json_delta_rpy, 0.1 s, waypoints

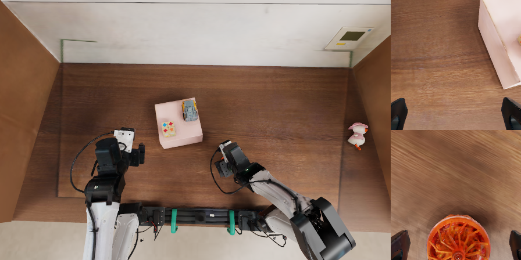R 235 -104 32, 37 21 -90, 47 -88 -1, 83. L 253 271 198, 69 7 -72, -4 -99 -13, 80. Camera 66 16 903, 33 2 -94, 3 -100 -1

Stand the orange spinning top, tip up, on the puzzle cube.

{"right": {"position": {"x": -4.6, "y": -3.2, "z": -12.5}, "rotation": {"roll": -1.2, "pitch": 1.5, "yaw": -0.2}, "grip": 0.84}, "left": {"position": {"x": 0.1, "y": 0.4, "z": 0.3}, "rotation": {"roll": 0.3, "pitch": 0.0, "yaw": -0.4}}}
